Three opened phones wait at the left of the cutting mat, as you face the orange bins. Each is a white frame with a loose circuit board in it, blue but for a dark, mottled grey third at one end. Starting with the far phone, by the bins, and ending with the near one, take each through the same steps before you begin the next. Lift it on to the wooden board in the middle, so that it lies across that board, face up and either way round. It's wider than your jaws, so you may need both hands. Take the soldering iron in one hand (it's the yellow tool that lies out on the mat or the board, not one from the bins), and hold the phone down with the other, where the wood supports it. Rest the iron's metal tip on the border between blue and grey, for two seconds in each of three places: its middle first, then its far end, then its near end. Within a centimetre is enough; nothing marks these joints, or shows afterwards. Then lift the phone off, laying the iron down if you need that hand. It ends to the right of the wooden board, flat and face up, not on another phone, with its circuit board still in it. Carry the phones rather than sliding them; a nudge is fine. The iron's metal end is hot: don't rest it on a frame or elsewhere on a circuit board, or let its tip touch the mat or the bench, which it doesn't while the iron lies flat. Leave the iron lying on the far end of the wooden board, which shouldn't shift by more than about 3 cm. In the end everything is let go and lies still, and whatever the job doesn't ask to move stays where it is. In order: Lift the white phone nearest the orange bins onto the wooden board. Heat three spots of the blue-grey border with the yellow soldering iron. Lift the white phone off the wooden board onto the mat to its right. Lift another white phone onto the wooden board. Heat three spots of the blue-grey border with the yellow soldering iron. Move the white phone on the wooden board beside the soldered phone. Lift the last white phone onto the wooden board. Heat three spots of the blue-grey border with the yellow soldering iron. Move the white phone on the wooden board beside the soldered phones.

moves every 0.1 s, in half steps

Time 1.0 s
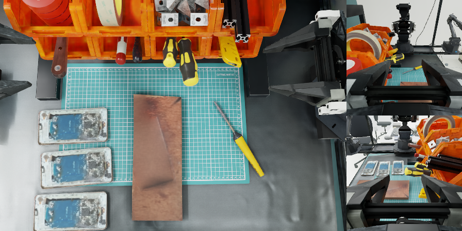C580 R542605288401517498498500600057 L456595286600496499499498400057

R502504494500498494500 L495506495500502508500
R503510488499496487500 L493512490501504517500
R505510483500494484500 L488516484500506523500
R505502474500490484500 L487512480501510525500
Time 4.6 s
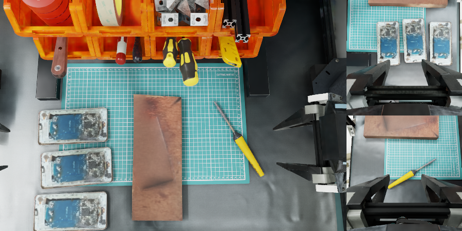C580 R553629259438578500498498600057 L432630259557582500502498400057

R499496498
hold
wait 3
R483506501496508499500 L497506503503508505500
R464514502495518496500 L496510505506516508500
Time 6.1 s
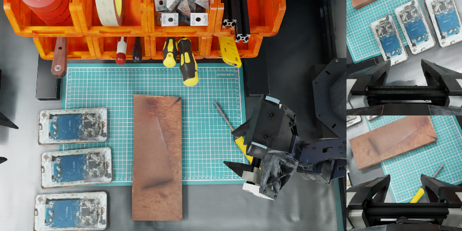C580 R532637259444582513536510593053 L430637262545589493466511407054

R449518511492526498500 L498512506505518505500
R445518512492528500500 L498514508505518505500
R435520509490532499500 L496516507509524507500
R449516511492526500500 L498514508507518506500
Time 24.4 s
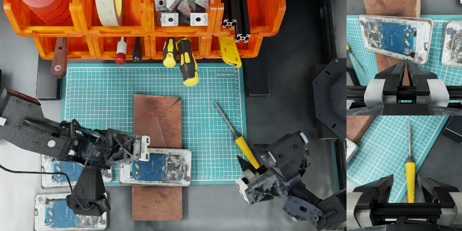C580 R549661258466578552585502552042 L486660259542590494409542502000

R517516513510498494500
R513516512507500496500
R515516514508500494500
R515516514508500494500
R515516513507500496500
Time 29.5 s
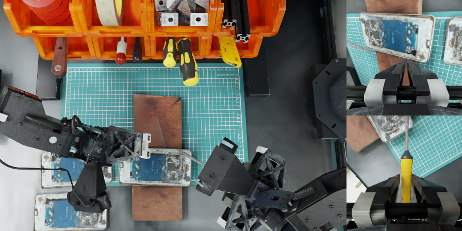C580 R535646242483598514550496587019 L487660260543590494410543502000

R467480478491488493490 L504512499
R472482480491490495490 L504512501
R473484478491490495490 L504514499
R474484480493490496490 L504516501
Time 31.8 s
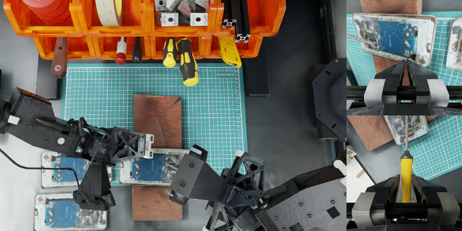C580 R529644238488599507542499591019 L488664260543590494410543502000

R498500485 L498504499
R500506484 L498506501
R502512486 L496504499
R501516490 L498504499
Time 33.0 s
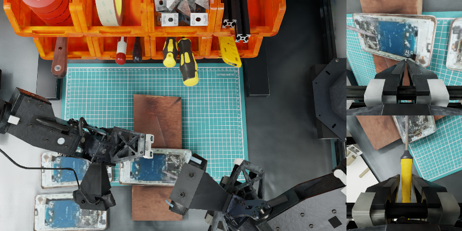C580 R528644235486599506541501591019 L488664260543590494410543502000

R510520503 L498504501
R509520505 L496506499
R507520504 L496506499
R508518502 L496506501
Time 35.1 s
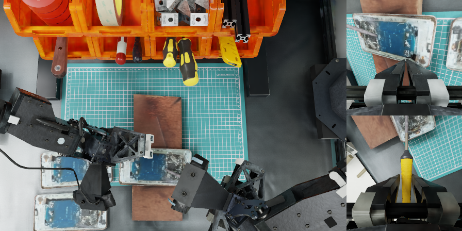C580 R529648235488599507542499591019 L488664260543590494410543502000

L496504499
L496506501
L496506501
L496506501
L496506501
L496506501
L496506501
L496504499
R499492502 L496506501
R499484504 L496504499
R499482512 L496506501
R496480522 L496506499
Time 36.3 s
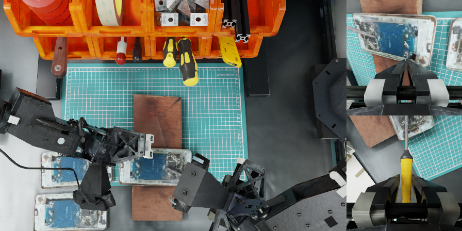C580 R530647236489599508542498591019 L488664260543590494410543502000

R494482529 L496506501
R491486533 L496504499
R493488525 L496506501
R494490515 L496506501
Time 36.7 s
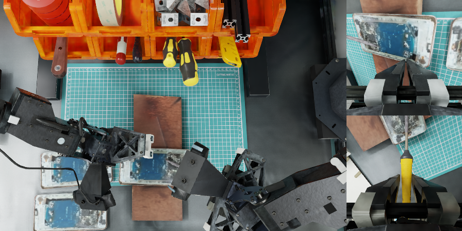C580 R530647240490599508542497591019 L488664260543590494410543502000

R494494507 L496506501
R495496503 L496506501
R495496505 L496506501
R495498505 L498506501
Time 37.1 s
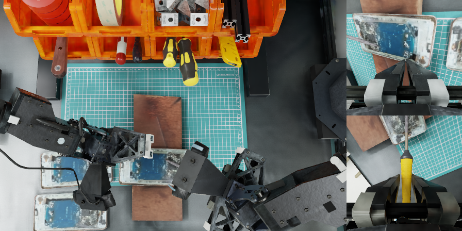C580 R530648240489599507542498591019 L488664260543590494410543502000

R495498505 L496506501
R495496505 L496506501
R496500505 L496506501
R496498505 L496506501
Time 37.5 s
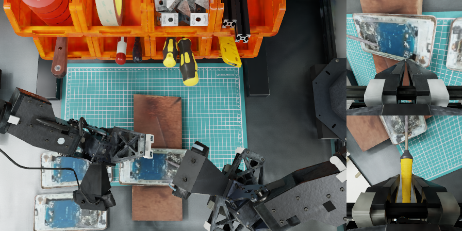C580 R530648240489599507542498591019 L488664260543590494410543502000

R496498505 L496506501
R496498505 L496506501
R497496503 L498504501
R495496505 L496504499
R496496505 L498504501
R496498505 L496506501
R497498503 L496506501
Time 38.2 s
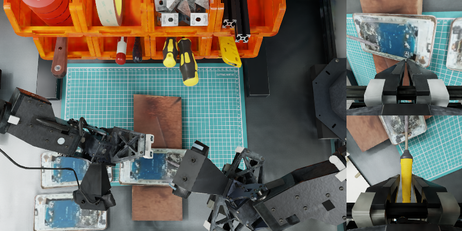C580 R530649241489599507542498591019 L488664260543590494410543502000

R497496503 L496506501
R500498500 L496506501
L498506501
L496506501
L498506501
L496504499
R501502498 L496504499
L496506501
L498506501
R502502499 L496506501
L498506501
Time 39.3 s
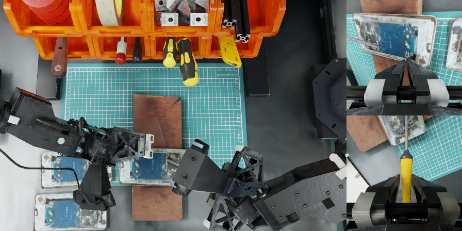C580 R530649241488599507542499591019 L488664260543590494410543502000

L498504501
L498506501
L496506501
L496504499
L498506501
L496504499
L498504501
L496504499
L496506501
L496504499
L496506501
R501492496 L496506501
R500484492 L496506501
R498480470 L496504499
R495482451 L498506501
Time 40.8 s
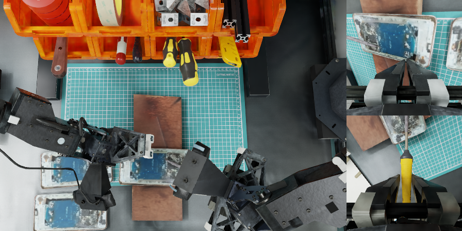C580 R530647239488599507542498591019 L488664260543590494410543502000

R493488457 L496506501
R494500461 L496504499
R491502464 L496506501
R493504467 L496504499
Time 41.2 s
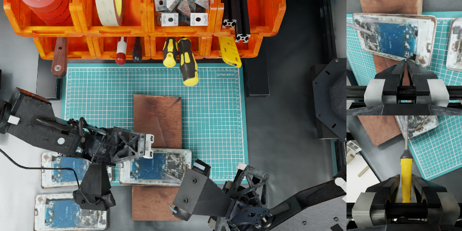C580 R530645232488599507542499591019 L488664260543590494410543502000

R496504470 L496504499
R495504482 L496506501
R494506490 L496504499
R495510495 L498506501
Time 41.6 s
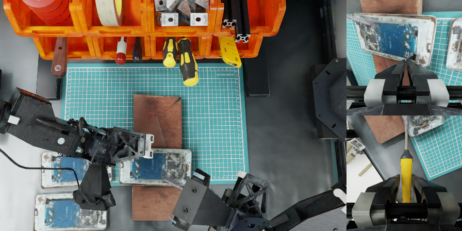C580 R530646230488599507542499591019 L488664260543590494410543502000

R497512497 L498506501
R495512496 L496506501
R497514497 L498506501
R499514498 L496506501
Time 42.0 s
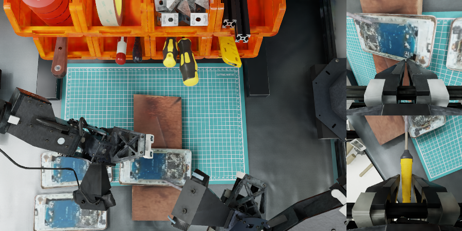C580 R529646229487599506542500591019 L488664260543590494410543502000

R498512499 L496504499
R500516500 L496504499
R502514499 L498506501
R502514501 L496506501
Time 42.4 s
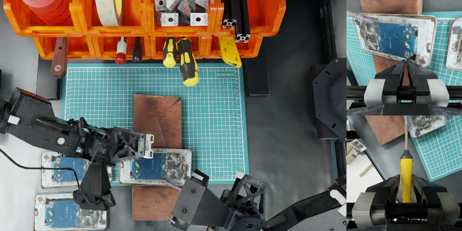C580 R529647229487599506542500591019 L488664260543590494410543502000

R502514501 L496506501
R502512501 L496506501
R502512501 L496504501
R502512501 L496506501
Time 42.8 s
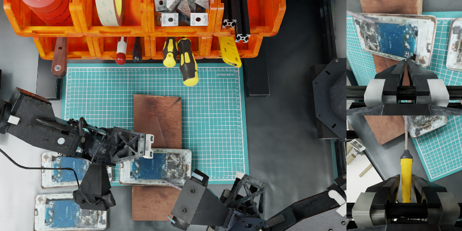C580 R529648229488599507542499591019 L488664260543590494410543502000

R502510499 L498506501
R502506501 L496504499
L496506501
L498506501
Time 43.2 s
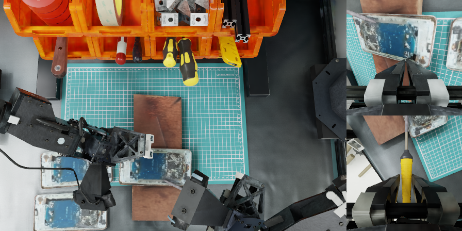C580 R529649229488599507542499591019 L488664260543590494410543502000

L496506501
L496504499
R500500500 L496506501
R502502501 L496506501
L496504499
L496504499
L498506501
R500502500 L498506501
L496504499
L496504499
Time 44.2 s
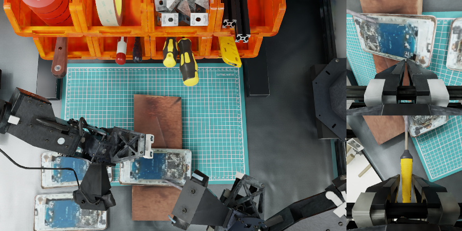C580 R530649229488599507542499591019 L488664260543590494410543502000

R502502501 L496506501
L496504499
L496506501
L498506501
L496504501
L496504499
L496506501
L496506501
L496506501
L496506501
L496504499
R500490500 L496506501
R500482500 L496506501
R498478506 L496506501
R497474512 L496504499
R493474531 L496504499
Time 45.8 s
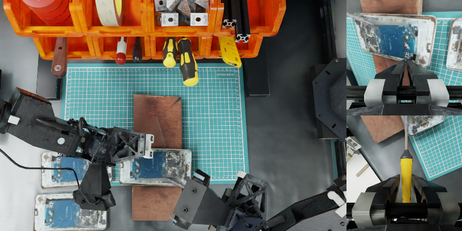C580 R531648230489599508542497591019 L488664260543590494410543502000

R493476546 L496504499
R494484544 L496506501
R493488542 L496506501
R496490538 L496506501
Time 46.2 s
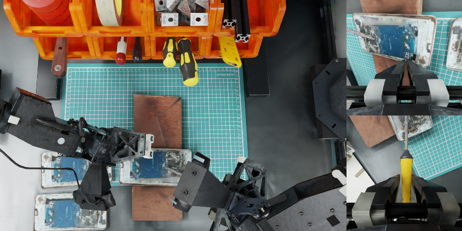C580 R530647237489599508542497591019 L488664260543590494410543502000

R496490536 L496504499
R496490530 L496506501
R496494522 L496504499
R496498515 L498506501
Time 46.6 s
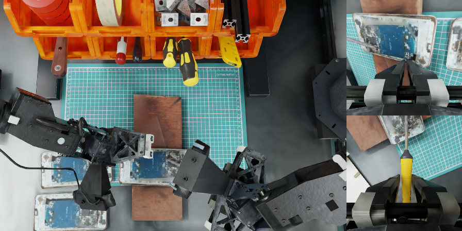C580 R530647241489599508542498591019 L488664260543590494410543502000

R495500511 L496506501
R496500507 L496504499
R496500505 L496504499
R497498503 L496506501
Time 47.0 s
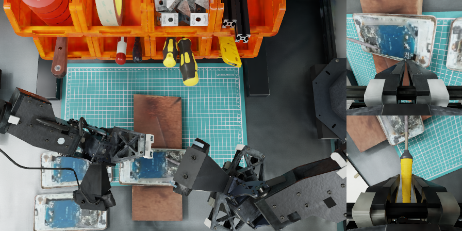C580 R530648242489599507542498591019 L488664260543590494410543502000

R496498505 L496506501
R498500506 L496506501
R498500506 L496506501
R498498506 L496504501
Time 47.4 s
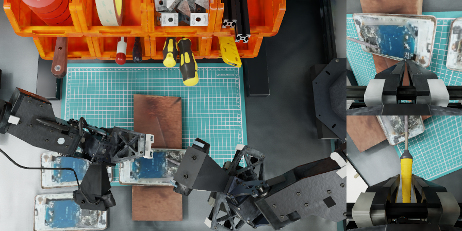C580 R530649242488599507542498591019 L488664260543590494410543502000

R498498506 L496504499
R496498505 L496506501
R496498505 L496506501
R498498506 L496506501
R498496506 L496504499
R498498506 L496506501
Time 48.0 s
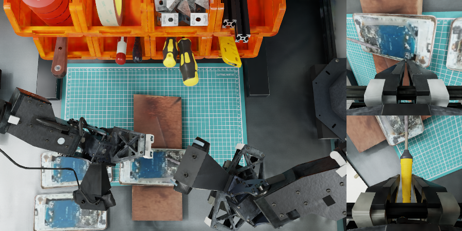C580 R530649242488599507542498591019 L488664260543590494410543502000

R499498504 L496506501
L496504501
L496504499
R501500496 L496506501
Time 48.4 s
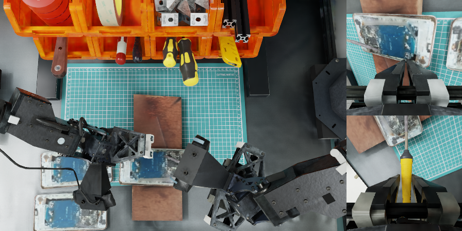C580 R530649243488599507542499591019 L488664260543590494410543502000

L498504501
L496506501
L496504499
L496506501
L496506501
R500502500 L496506501
R502504501 L496504499
L496504499
L496504499
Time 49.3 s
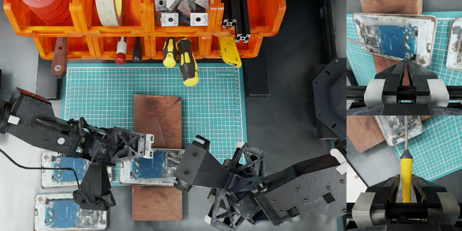C580 R530649243488599507542499591019 L488664260543590494410543502000

L498506501
L496506501
L498504501
L496504499
L496504499
L496504499
L496504499
L496506501
L496504499
L498506501
R499498498 L498506501
R497496497 L496504501
R497498497 L496504499
R497498497 L496506501
R495496496 L498506501
R497498497 L498504499
R497498497 L496506501
R497498497 L496506501
L496504501
L496506501
L498504501
R499502498 L496504501
L494506500
L496506501
R502504501 L496506501
L496506501
R502504499 L498506501
R501504502 L496504501
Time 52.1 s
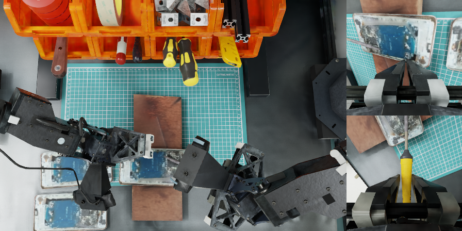C580 R530649242488599507542499591019 L488664260543590494410543502000

L496504499
L496506501
R503504503 L496506501
R503504503 L496504499
R504504501 L496506501
R504502501 L496506501
L496506501
L498504501
L496504501
L496506501
L496504501
L496506501
L496506501
R500492500 L496506501
R500486500 L496506501
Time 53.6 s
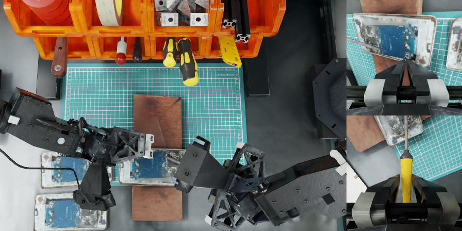C580 R531650243488599507542498591019 L488664260543590494410544502000

R497486503 L496504501
R493484504 L496506501
R491488504 L496506501
R493492502 L496506501
R491494504 L498504501
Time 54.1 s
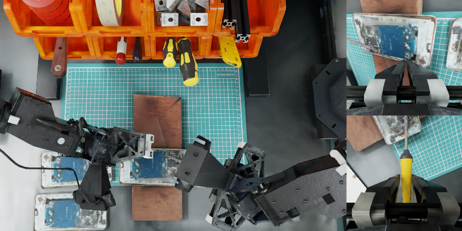C580 R531650243489599508542497591019 L488664260543590494410544502000

R491496504 L496506501
R493498504 L496504499
R495498505 L496506501
R496498505 L498504501
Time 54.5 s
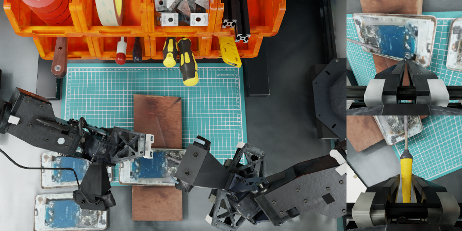C580 R531650243489599507542498591019 L488664260543590494410544502000

R496498505 L496506501
R496498505 L496504499
R496498505 L496506501
R495498505 L496504501
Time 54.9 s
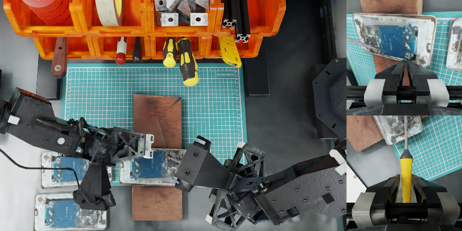C580 R531650243489599507542498591019 L488664260543590494410544502000

R496498505 L496506501
R497498503 L496506501
R498496501 L496506501
R498498499 L496504501
L496506501
L496506501
R502502501 L496504499
L498504501
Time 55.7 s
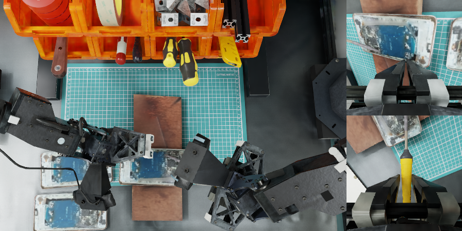C580 R531650243488599507542499591019 L488664260543590494410544502000

L496504501
L496506501
L496506501
L496504499
R500502500 L496504501
L498504501
R502502499 L496504499
L496504499
L496506501
L496506501
L496504501
L496506501
L496506501
L496506501
L496504501
L496506501
L496506501
L496504501
R500492500 L496504499
R501482498 L498506499
R499480473 L498504501
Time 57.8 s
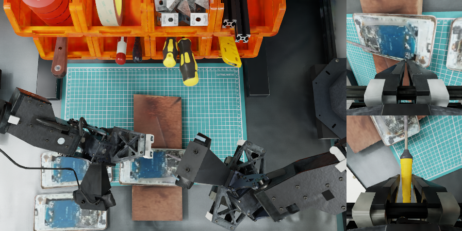C580 R531650244489599508542498591019 L488664260543590494410544502000

R495482451 L496504501
R496486449 L496506501
R498498456 L496506501
R494502461 L496506501
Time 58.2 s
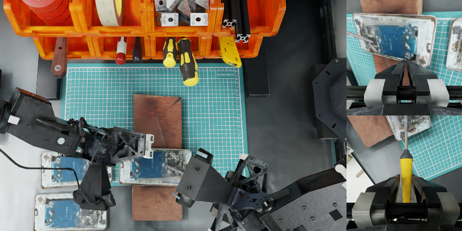C580 R531648237488599507542499591019 L488664260543590494410544502000

R494502463 L496504499
R495500467 L496504501
R496502476 L496506501
R497504487 L496506501
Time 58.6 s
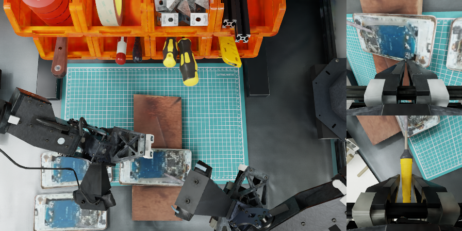C580 R531648233488599507542499591019 L488664260543590494410544502000

R498508493 L496506501
R498510493 L496506501
R498512493 L496506501
R500512494 L496504501
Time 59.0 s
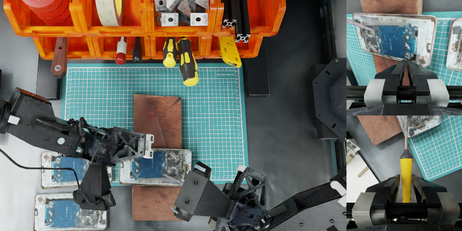C580 R530649232488599507542499591019 L488664260543590494410544502000

R499510496 L496504501
R501510496 L496506501
R503514497 L498504499
R503512497 L496504499
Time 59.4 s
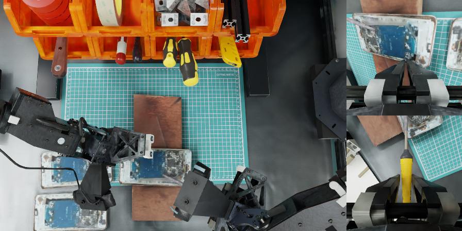C580 R530649232487599506542500591019 L488664260543590494410544502000

R503510497 L496506501
R503510497 L496506501
R503510497 L496504499
R505508497 L496504501
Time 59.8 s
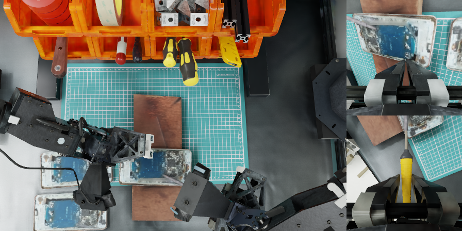C580 R530650232488599507542499591019 L488664260543590494410544502000

R502506499 L496504501
L496504499
L496504499
L496506501
L496504501
R502504501 L496504501
L496506501
L496504499
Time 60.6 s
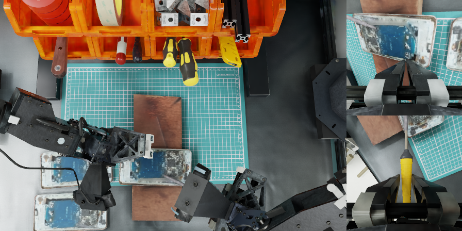C580 R531651232488599507542499591019 L488664260543590494410544502000

L496506501
L496504501
L496506501
R502502501 L496506501
L496504499
R500502500 L496504501
L495506503
L496504499
R502502501 L496504501
L496504501
L498506499
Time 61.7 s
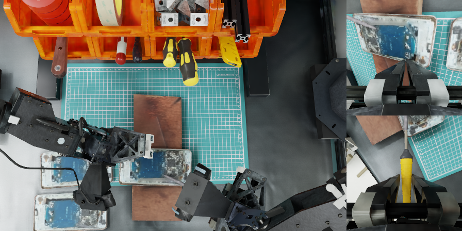C580 R531651232488599507542499591019 L488664260543590494410544502000

L496504501
L496504501
L496506501
L496504501
L496506501
L496504501
L496506501
L496506501
L496504501
L496506501
L496506501
L496506501
L496504501
R500488500 L496504501
R500480500 L496506501
R493470509501500502490 L484486498499502502514
R484460512500500506490 L469470493501502502507
R462466533500504515490 L460472487499500502514
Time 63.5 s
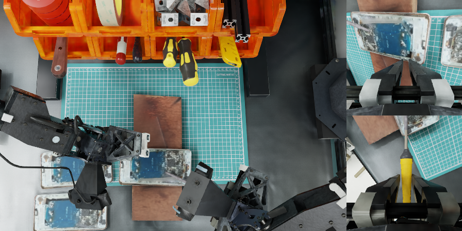C580 R531650233488599509542497591019 L485663260541591494409542502009

R444480551503506518490 L463476477500502500509
R432490566505508520490 L468482474499502498506
R454492547504504514490 L480486482
R458498546505504512490 L482488483501502496512
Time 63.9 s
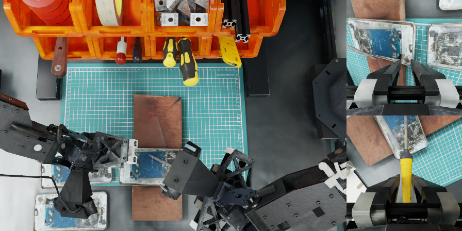C580 R522649242480597512545498589019 L479662257541591494409541502019

R452504553504504514490 L480486482501502496512
R443508563506506514490 L475484477499504496507
R440514575508508515490 L477488479499504498507
R442520573508508515490 L484488483499502498506
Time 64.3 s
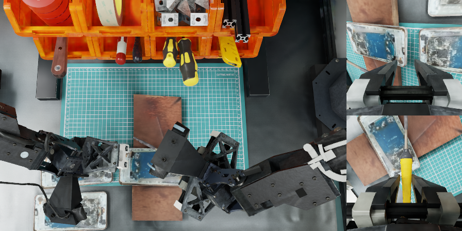C580 R514650251472595516548499588019 L475662255541591494409541502031

R447522564509506513490 L487490486
R449524565509506513490 L489488487
R448526567509506513490 L491488489
R453524564507506512490 L494488490
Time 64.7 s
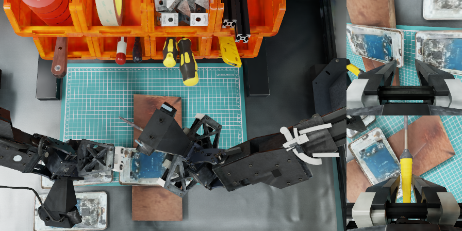C580 R505654261465591521551499586019 L473661254541591494409541502033

R453524564507506510490 L494490492501502498506
R457522558507504510490 L494490490501502498506
R460520553507504510490 L496490493
R468514541504504507490 L496492493
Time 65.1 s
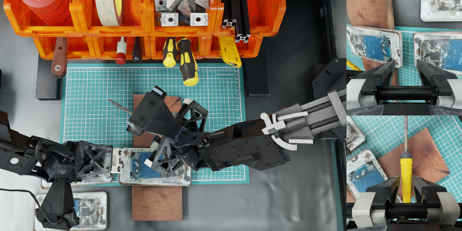C580 R499658270461588526553499585019 L473661253541591495409541502038

R476516533505502505490 L498490493
R480516528 L498490493
R481516524 L498490493
R485514523501502504490 L500490494
